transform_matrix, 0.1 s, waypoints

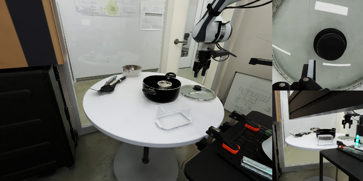R 497 -256 130, -2 1 -100, 2 100 1, 76. Camera 44 552 423, 74 -50 -44, -55 -83 2
matrix: -1.000 0.018 -0.015 0.497 0.017 1.000 0.012 -0.256 0.015 0.011 -1.000 0.130; gripper: 0.076

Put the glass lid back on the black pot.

matrix: -1.000 -0.003 -0.004 0.502 -0.003 1.000 0.002 -0.267 0.004 0.002 -1.000 0.067
